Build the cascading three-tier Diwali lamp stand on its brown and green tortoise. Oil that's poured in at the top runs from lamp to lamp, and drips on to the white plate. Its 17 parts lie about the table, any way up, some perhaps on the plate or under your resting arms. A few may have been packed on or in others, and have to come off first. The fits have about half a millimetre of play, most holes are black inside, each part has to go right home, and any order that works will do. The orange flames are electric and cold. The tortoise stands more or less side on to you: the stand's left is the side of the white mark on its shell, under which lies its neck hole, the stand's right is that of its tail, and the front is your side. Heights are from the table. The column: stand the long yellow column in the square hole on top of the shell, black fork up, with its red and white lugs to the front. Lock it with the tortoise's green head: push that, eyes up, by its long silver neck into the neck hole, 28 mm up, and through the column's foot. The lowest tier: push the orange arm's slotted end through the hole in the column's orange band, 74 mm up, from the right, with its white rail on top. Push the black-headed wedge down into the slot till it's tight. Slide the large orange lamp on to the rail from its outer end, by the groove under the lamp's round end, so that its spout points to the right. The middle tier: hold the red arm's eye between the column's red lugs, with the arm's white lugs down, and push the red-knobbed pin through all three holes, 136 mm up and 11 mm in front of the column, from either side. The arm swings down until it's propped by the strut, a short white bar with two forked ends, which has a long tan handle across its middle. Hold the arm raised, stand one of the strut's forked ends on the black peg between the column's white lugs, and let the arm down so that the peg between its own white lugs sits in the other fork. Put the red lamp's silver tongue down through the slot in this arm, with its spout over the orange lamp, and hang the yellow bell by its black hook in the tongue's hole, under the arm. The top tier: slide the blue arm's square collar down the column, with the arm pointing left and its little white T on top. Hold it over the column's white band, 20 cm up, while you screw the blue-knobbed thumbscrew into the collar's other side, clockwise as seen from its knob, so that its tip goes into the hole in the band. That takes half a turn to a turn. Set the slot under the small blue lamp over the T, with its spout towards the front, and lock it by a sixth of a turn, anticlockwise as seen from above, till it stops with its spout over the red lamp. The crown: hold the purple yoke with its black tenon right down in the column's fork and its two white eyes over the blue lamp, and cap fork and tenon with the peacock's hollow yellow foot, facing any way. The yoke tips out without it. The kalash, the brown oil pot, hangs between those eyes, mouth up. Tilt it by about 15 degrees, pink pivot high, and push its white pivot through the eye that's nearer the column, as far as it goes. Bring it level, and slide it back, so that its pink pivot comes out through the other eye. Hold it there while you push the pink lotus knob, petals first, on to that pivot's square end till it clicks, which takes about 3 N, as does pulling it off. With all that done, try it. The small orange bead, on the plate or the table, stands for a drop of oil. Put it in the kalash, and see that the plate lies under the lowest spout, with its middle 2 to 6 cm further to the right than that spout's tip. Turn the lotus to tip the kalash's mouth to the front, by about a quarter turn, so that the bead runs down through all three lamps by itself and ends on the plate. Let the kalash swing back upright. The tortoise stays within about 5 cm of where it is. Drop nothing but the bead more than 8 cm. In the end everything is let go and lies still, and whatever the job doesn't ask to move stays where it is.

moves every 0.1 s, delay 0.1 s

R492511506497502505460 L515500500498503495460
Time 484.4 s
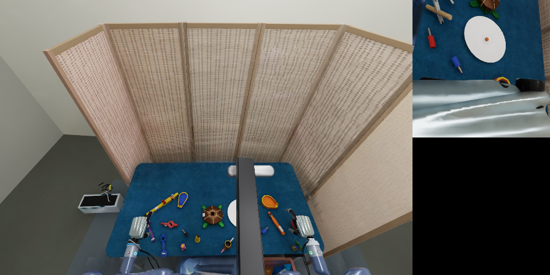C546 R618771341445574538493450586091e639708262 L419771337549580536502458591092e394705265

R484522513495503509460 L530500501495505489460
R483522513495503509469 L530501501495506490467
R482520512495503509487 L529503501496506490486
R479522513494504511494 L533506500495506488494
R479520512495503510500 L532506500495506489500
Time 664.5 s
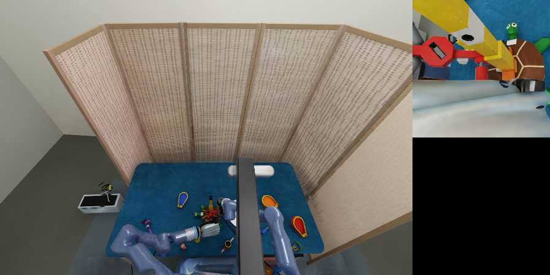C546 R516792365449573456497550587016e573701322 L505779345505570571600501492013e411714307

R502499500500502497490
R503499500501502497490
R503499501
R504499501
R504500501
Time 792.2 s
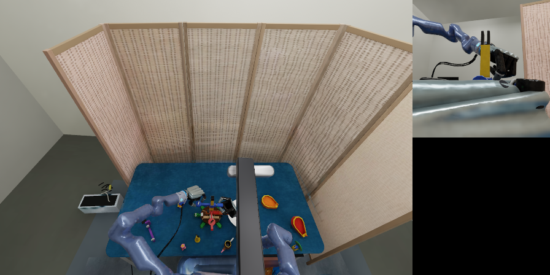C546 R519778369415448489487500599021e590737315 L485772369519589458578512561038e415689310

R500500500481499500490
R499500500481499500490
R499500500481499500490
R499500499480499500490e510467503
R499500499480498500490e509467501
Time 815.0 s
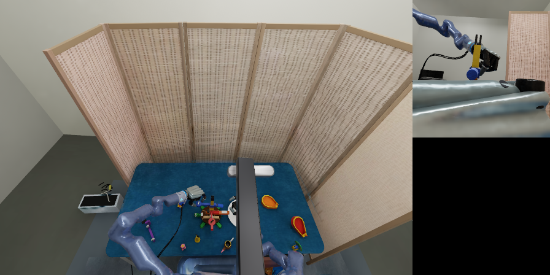C546 R538786373414450498504489599040e603761286 L485772369519589458578512561038e415689310

R482492489504498502500
R485492490503498502500
R487493490503498502500
R488493491503497502500
R488493491503497502500
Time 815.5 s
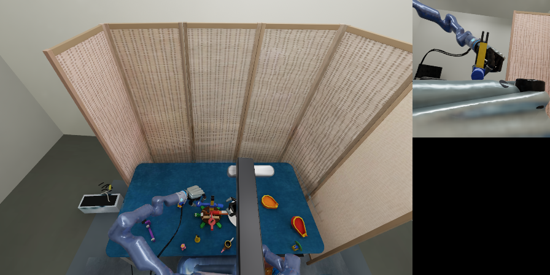C546 R532785371413451497506483598040e600764283 L485772369519589458578512561038e415689310

R488493491503497501500
R487493490503497502500
R491493492502497503500
R493494493501496502500e500498504
R495495494501496502500e502497504
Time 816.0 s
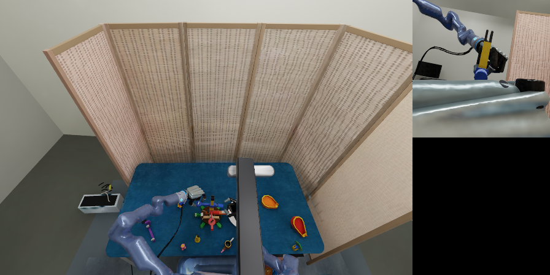C546 R530784369412452497507480598040e598765283 L485772369519589458578512561038e415689310

R493494494501496503500
R492494493501496503500
R493494493501496503500
R496497496501497501500
R498498498
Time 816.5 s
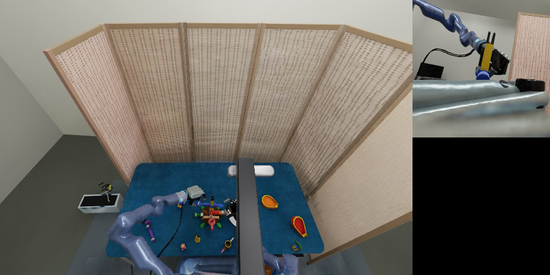C546 R529783368413451495506480598040e598764284 L485772369519589458578512561038e415689310

R498499498
R498499499
hold
hold
hold
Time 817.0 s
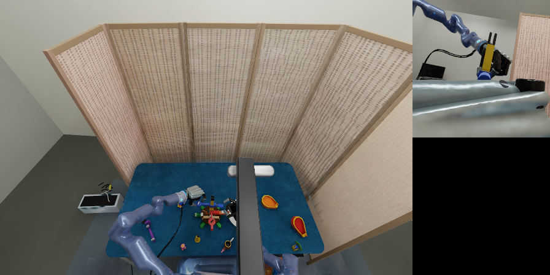C546 R528783368413451494504479598040e598764284 L485772369519589458578512561039e415689310

hold
R496498499500501501485
R493496498499502502485
R492495498499502502493
R494496500499502502500
R496498500
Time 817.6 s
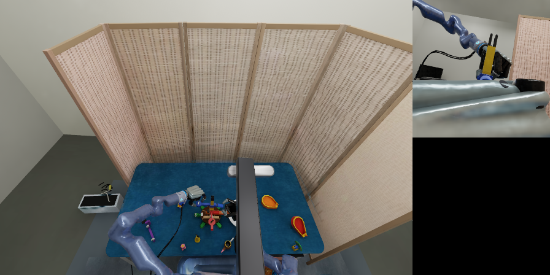C546 R526781367414449495507480598030e597765283 L485772369519589458578512561039e415689310

R494498499499501501500
R492498498e499498505
R491497498499501501500e498498507
R493498499500500501493
R496499502500500501493
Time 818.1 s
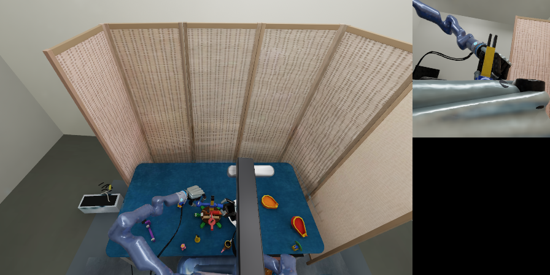C546 R523779367415448498509481598029e596765284 L485772369519589458578512561039e415689310

R497500502
R498501500
R498501499499500499479
R499501499499500499479
R499502499499500500483
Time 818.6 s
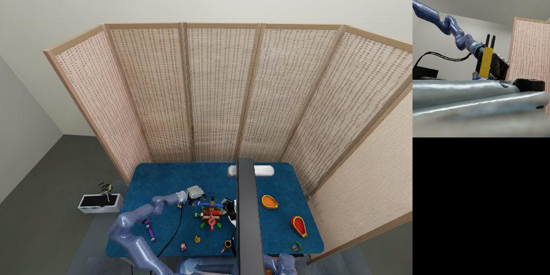C546 R523779368415447498510481598022e595765284 L485772369519589458579512561039e415689310

R499502499500499500483
R499502499500499500483
R498501499
R498501499
hold
